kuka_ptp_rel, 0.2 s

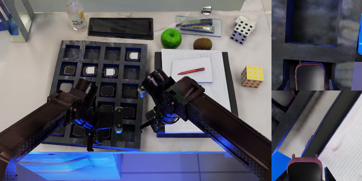R joints 39 101 86 -62 2 8, 297 -75 127, 16 9 -98, 51 -86 0, 38. L joints -25 101 64 -41 15 65, 293 112 42, 3 -32 -95, -100 2 -4, 44. Camera 1 0 914, 45 0 -90, 0 -100 -1

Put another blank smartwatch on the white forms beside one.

R: GRIP(27.9)
L: PTP_REL {A1 -0.13, A2 1.11, A3 0.03, A4 0.34, A5 -0.21, A6 -0.21}
L: GRIP(44.0)
